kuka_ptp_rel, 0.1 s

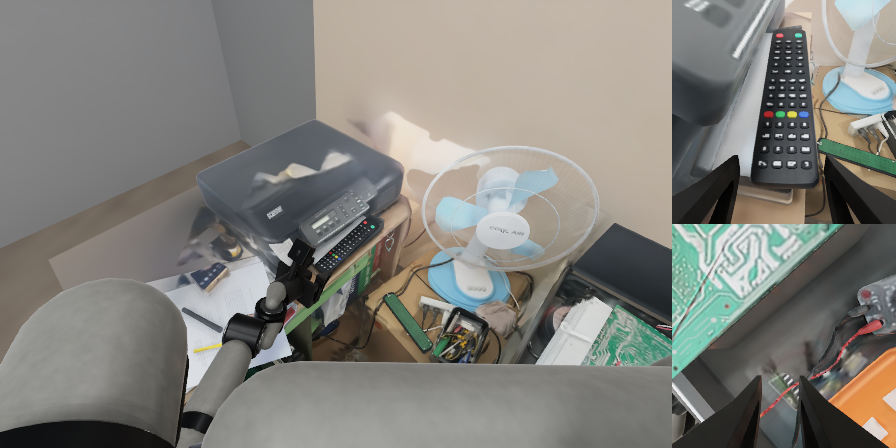R joints 44 15 75 -107 -14 16 -82, 129 -565 148, 50 4 -87, 10 -100 1, 24. L joints 22 21 -8 -103 -1 1 -28, 507 88 137, 74 -58 -35, -62 -78 -1, 54. Torso joints 640. Base. Camera 58 59 769, 68 -1 -73, 1 -100 2

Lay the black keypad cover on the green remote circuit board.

R: GRIP(23.9)
L: PTP_REL {A1 -0.62, A2 -0.27, A3 -0.22, A4 0.46, A5 -0.20, A6 0.37, A7 -0.04}
L: GRIP(53.6)
